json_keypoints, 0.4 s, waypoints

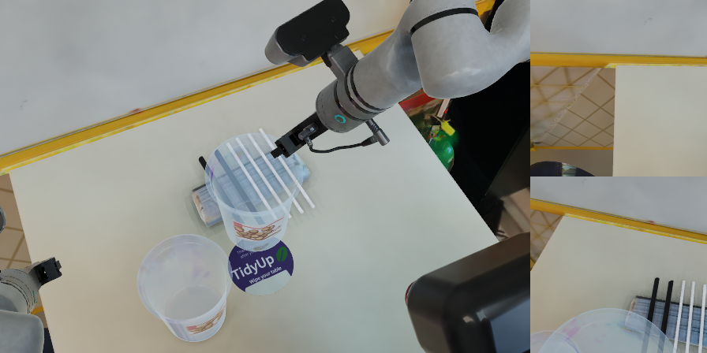R 401 22 336, 40 24 -88, 35 -93 -9, 1. L 396 394 267, 57 2 -82, 3 -100 0, 19. Camera 7 233 973, 48 -22 -85, -41 -91 0
{"right": {"points": [352.5, -6.5, 442.0, 397.2, 32.2, 337.1, 404.8, 12.4, 335.1]}, "left": {"points": [327.4, 392.4, 365.7, 396.7, 375.0, 267.4, 395.7, 413.7, 267.4]}}

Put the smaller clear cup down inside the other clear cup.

{"right": {"points": [325.1, 124.3, 444.8, 369.9, 162.8, 339.9, 377.3, 144.3, 338.1]}, "left": {"points": [327.4, 392.2, 365.7, 396.8, 374.3, 267.5, 395.7, 414.0, 267.5]}}
